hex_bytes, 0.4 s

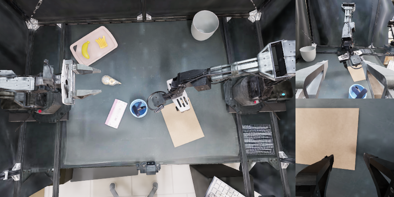R 141 846 146, 5 98 -19, -33 20 92, 53. L -169 606 179, 100 2 7, 7 -3 -100, 63. Camera 897, 0 98 19, 100 0 0

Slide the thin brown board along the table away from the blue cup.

80482B8A38008008002B5800800800800800800000
